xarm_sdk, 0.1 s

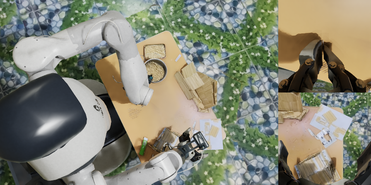R 453 -254 169, 79 10 -60, 13 -99 0, 126. L 291 29 10, 0 0 -100, 70 -72 0, 0. Camera 227 -128 1431, 5 14 -99, 92 -38 0
right.set_servo_cartesian([453.1, -253.9, 168.6, 179.9, -53.2, 7.4])
right.set_gripper_position(850)
left.set_servo_cartesian([291.0, 28.6, 10.4, 179.9, -0.2, 44.4])
left.set_gripper_position(2)

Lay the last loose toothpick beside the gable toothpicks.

left.set_servo_cartesian([289.2, 29.0, 17.2, 180.2, -0.2, 44.2])
left.set_gripper_position(0)
